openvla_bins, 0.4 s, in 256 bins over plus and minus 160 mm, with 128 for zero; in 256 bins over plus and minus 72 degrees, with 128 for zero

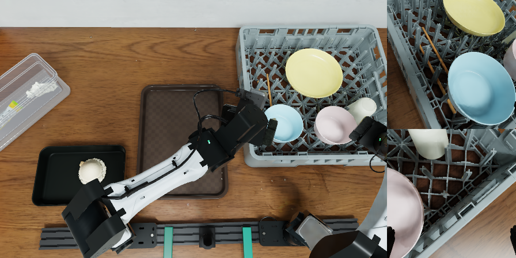R 484 32 740, 30 -5 95, 77 60 -22, 95. L 167 -34 740, 53 -38 76, 84 33 -43, 94. Camera 907, 0 -35 -94

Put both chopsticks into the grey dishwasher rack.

128 128 128 128 128 128 254 127 128 129 128 128 128 254
